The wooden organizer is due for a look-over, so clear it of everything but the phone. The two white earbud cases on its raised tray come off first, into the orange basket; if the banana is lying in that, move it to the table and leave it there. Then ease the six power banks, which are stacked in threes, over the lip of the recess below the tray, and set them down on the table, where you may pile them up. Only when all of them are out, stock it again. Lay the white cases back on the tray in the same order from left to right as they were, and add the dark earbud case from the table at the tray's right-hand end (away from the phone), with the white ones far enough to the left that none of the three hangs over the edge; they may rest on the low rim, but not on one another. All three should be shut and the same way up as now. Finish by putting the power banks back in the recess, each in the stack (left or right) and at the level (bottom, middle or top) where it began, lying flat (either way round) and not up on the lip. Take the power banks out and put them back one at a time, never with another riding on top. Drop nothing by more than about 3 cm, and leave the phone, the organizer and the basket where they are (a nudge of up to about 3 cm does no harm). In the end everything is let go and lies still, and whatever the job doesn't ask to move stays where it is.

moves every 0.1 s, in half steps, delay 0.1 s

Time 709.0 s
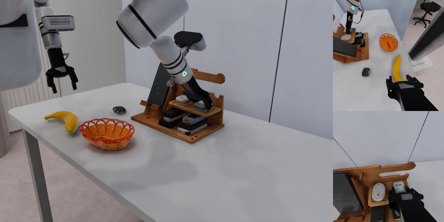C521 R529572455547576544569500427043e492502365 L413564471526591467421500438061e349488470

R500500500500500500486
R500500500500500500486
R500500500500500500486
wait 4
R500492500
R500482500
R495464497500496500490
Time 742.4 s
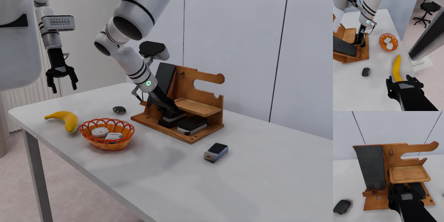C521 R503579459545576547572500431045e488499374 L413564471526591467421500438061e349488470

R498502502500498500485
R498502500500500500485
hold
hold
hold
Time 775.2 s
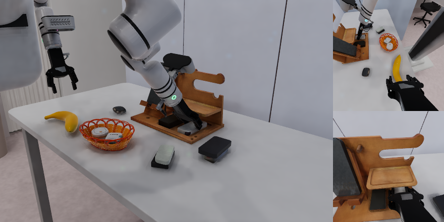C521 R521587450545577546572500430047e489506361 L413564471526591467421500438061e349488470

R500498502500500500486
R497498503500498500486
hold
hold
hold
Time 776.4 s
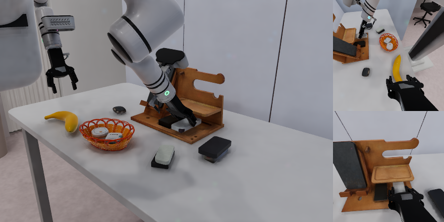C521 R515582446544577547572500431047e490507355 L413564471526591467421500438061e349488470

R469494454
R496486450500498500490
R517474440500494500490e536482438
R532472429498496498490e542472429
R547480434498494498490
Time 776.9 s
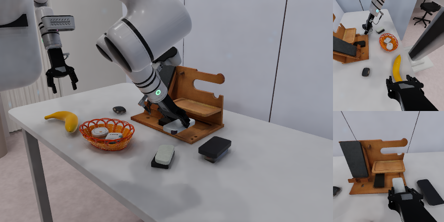C521 R511577433542576549575501433047e493507342 L413564471526591467421500438061e349488470

R556492440498492500490
R564494442497490497490
R545494461498494498490
R547496463500494500490
R546500467500492500490
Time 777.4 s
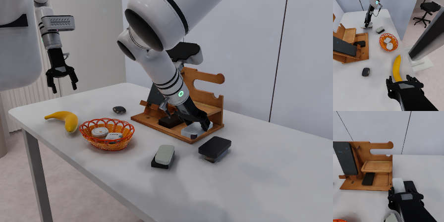C521 R522575421539577551580500439047e501497328 L413564471526591467421500438061e349488470

R555500461498496498490e514466462
R541500470498496500490
R529500478500496500490
R522508484
R513516488
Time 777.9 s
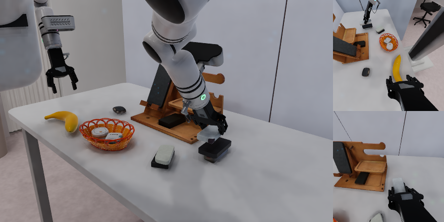C521 R532575414537576553583500444047e505490321 L413564471526591467421500438061e349488470

R508518490498498500490
R503516495
R503512495
R503512497
R500510498
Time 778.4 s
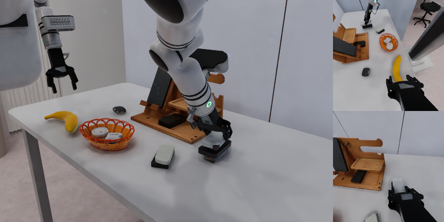C521 R534578413537577553583499444047e505490321 L413564471526591467421500438061e349488470

R498510500
R498512500
R496510499500498502516
R496506499500498502516
R500500500500500500512
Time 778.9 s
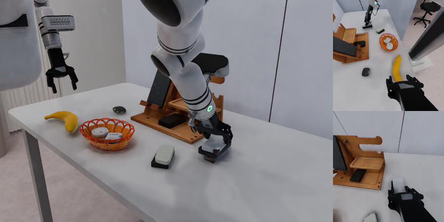C521 R534580413536577553583499445054e504491321 L413564471526591467421500438061e349488470

R501502496
hold
hold
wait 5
R491480486
R482458472
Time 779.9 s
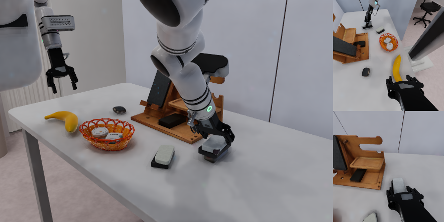C521 R532578412536577553583500445061e504490320 L413564471526591467421500438061e349488470

R468456485500502500500
R456464503498506500500
R465480511
R467494530502502500500
R464502545500504498500
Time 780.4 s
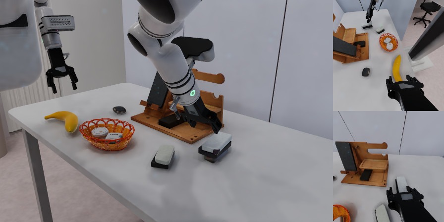C521 R525571411537577552582499442061e503491318 L413564471526591467421500438061e349488470

R445500564502504500500
R443502564502504502500
R444502562502504502500
R444502560502504500500
R444502562502504500500
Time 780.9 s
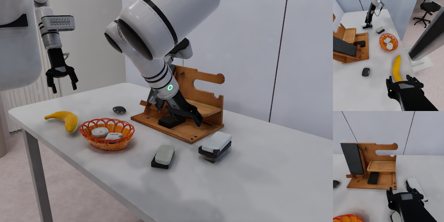C521 R514572425540577550578499438061e498502332 L413564471526591467421500438061e349488470

R444502562502504502500
R444500562502504502500
R448500561e455526566
R453500555500502500500e460518561
R458500544500504500500
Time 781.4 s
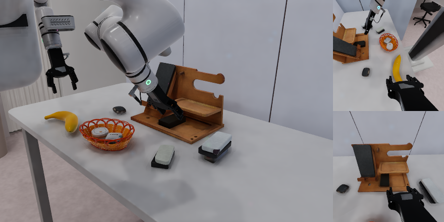C521 R502573440543577548575499434061e488509349 L413564471526591467421500438061e349488470

R465498538
R476498526
R481498521502502500500e505490532
R486498519e509486533
R488498518
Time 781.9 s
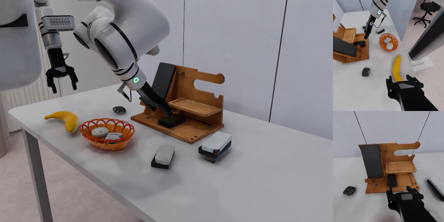C521 R496573446543577547573501432061e485509358 L413564471526591467421500438061e349488470

R491498512
R487500512
R489500512e509484526
R489500512500502500500e512480529
R496496511
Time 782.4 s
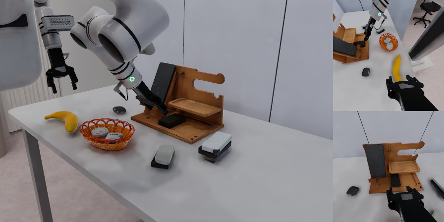C521 R493573449544577547573501431061e485507363 L413564471526591467421500438061e349488470

R499498506
R495500503
hold
hold
R508520512
R518538522500502502500
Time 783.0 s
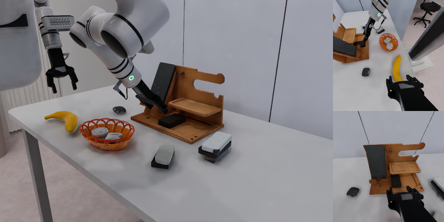C521 R494574450544576547573500431061e485506366 L413564471526591467421500438061e349488470

R513526517
R506520518
R510524519500502500500e505484526
R513524517e506480528
R510512519
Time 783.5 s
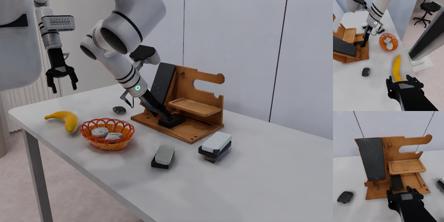C521 R498582454545577545571500430061e484505370 L413564471526591467421500438061e349488470

R512512511
R506512509
R502510509
R502508509e507486516
R503508507e508484518
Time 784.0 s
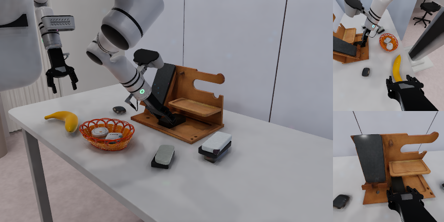C521 R499585456545577545571500430061e484503372 L413564471526591467421500438061e349488470

R509502508
R509504506
R505506505
R499504504500500500474
R497500503502500500474e505492507
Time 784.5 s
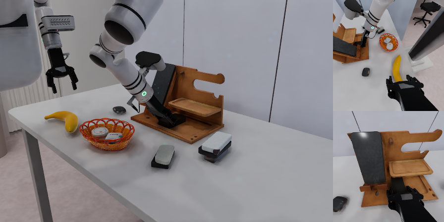C521 R501586457545577545571500430056e484501375 L413564471526591467421500438061e349488470

R498498502502498500484e507492506
R500500502500498500486
R502500500500500500486
R500500500500500500486
hold
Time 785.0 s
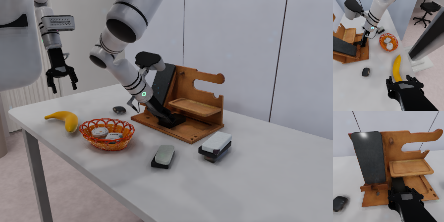C521 R501586458545577546571500430050e485501375 L413564471526591467421500438061e349488470

hold
hold
hold
R500490498
R498480498
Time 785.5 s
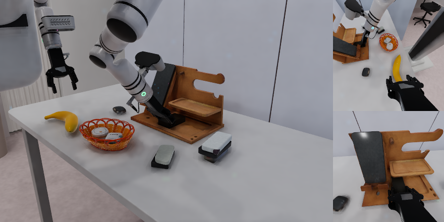C521 R500586457545577546571500430050e485501375 L413564471526591467421500438061e349488470

R489480483
R480484471
R468488458
R467484454e509504486
R483482443500492500490e534496464
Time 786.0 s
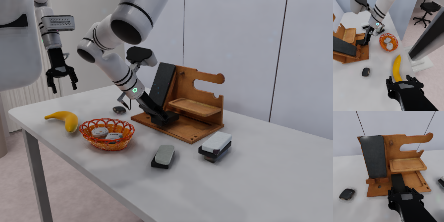C521 R494582451544577546572501430050e488501371 L413564471526591467421500438061e349488470

R506480436498484498490
R528482436499486496490
R524484438500486498490
R519482432500482498490e542492407
R520484433498482498490e533494401
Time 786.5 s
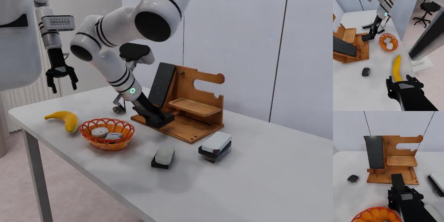C521 R492577436537577553582501442050e499498358 L413564471526591467421500438061e349488470

R521490431500484500490
R518490426500482500490
R519492428500482498490
R521494431500482498490e507472391
R517498428500482498490e494470382
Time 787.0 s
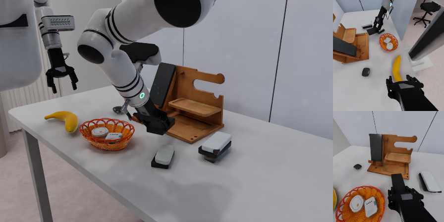C521 R494574418525576559592500460050e507491333 L413564471526591467421500438061e349488470

R514504423498484500490
R513506429498482500490
R514504442500484498490e484464423
R511508447498488498490e476476431
R506508454498492500490
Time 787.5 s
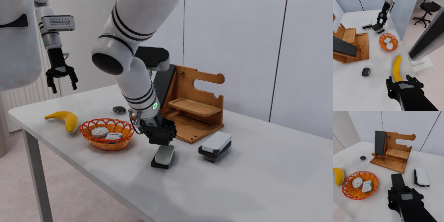C521 R496575403516576562596501474050e505483313 L413564471526591467421500438061e349488470

R504504470498494500490
R508508483500496500490
R506514493e483508482
R504516493e481514486
R495514495500500502490
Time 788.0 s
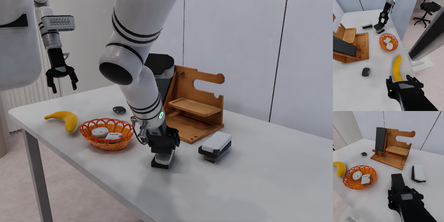C521 R497577398514577562597500477050e502481307 L413564471526591467421500438061e349488470

R498512498
R500508500
R500508502
R499510504
R501506504502500498514
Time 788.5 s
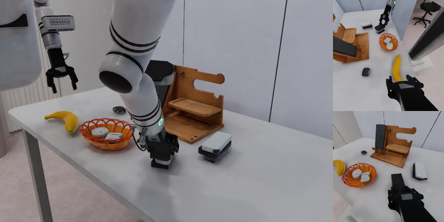C521 R497581397514577562597501478050e501483306 L413564471526591467421500438061e349488470

R499500504502498498513e491506494
R500500502500500500510
hold
hold
hold
